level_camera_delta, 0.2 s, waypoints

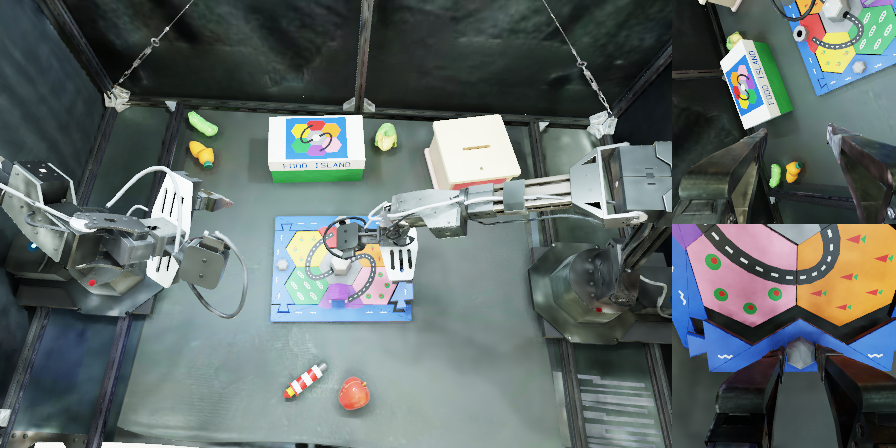R 138 844 304, 9 100 -1, 0 1 100, 22. L -165 610 280, 50 74 44, -30 63 -72, 47. Camera 890, 1 91 41, 100 -1 0

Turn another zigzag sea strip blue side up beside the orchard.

R501502499501498500478 L500500500500500500501
